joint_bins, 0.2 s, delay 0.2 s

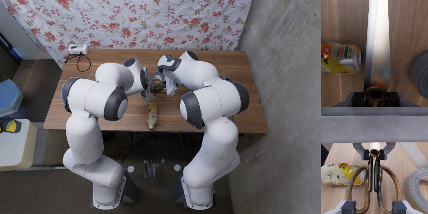R joints 27 11 -14 -128 45 135 -68, 519 -63 200, -3 47 -88, 100 7 0, 37. L joints -23 16 2 -130 -38 149 -39, 512 33 151, 2 -34 -94, 100 8 0, 23. Camera -185 -22 1163, 50 -1 -87, 0 -100 1

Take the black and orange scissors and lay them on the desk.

128 131 130 128 131 131 125 121 128 128 128 128 128 128 128 37
